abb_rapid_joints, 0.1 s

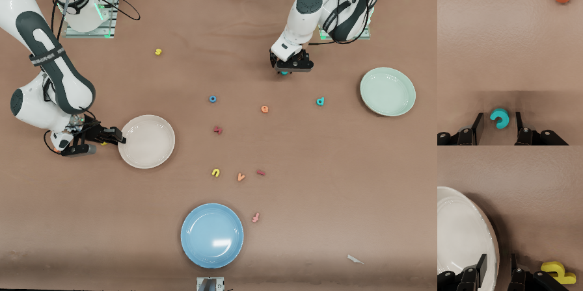R joints 6 27 7 -125 52 148 -32, 527 -327 26, 0 47 -88, -1 -88 -47, 34. L joints -18 5 -28 -164 4 167 -50, 231 269 19, 1 0 -100, -1 -100 0, 44. Camera 870 36 1042, -31 -1 -95, -2 100 -1
T_ROB_R: MoveAbsJ [6.3,26.8,7.4,-125.3,51.6,148.4,-32.3], vmax, fine, tool0;
T_ROB_R: g_MoveTo 34.0;
T_ROB_L: MoveAbsJ [-17.8,4.5,-28.3,-164.5,4.3,167.3,-50.2], vmax, fine, tool0;
T_ROB_L: g_MoveTo 43.9;

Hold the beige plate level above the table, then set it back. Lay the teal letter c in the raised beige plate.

T_ROB_R: MoveAbsJ [6.7,26.9,7.4,-125.2,51.4,148.8,-32.0], vmax, fine, tool0;
T_ROB_R: g_MoveTo 34.2;
T_ROB_L: MoveAbsJ [-17.7,5.5,-27.8,-164.1,5.1,167.7,-50.5], vmax, fine, tool0;
T_ROB_L: g_MoveTo 44.3;
